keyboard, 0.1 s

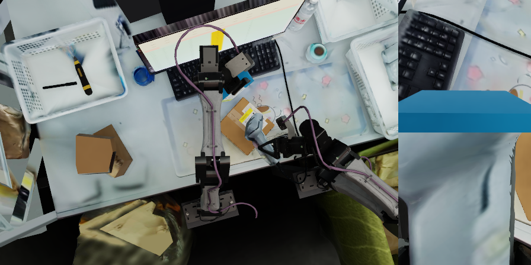R 223 1045 21, -81 58 -1, 57 80 19, 66. L 140 1038 269, 68 68 27, 51 -17 -84, 65. Camera 1247, 0 100 6, 100 0 0

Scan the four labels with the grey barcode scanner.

R> x41 L> x41
